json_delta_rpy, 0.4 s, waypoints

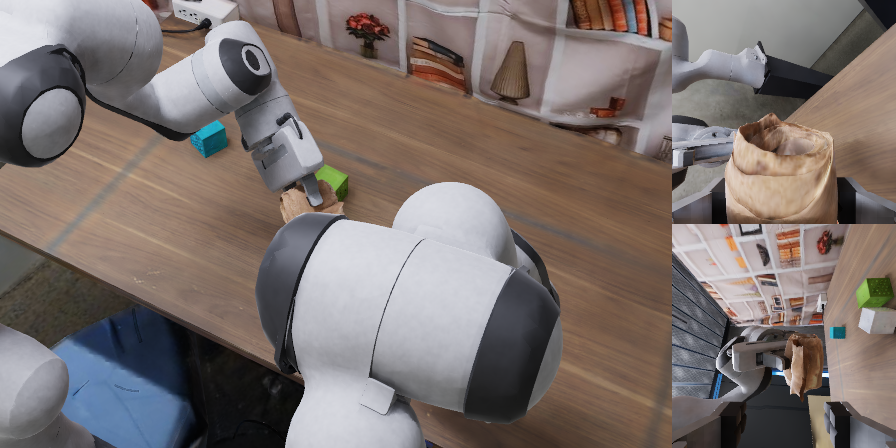R 405 -59 236, 38 92 8, 3 8 -100, 52. L 468 64 219, -42 -69 -59, 29 51 -81, 59. Camera -160 -302 1110, 54 27 -79, 46 -89 0

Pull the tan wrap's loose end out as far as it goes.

{"right": {"position": {"x": 4.6, "y": 10.4, "z": -1.5}, "rotation": {"roll": 0.1, "pitch": -0.2, "yaw": 0.1}, "grip": 0.69}, "left": {"position": {"x": -0.9, "y": 16.5, "z": 4.0}, "rotation": {"roll": -0.9, "pitch": 0.1, "yaw": 4.8}, "grip": 0.67}}
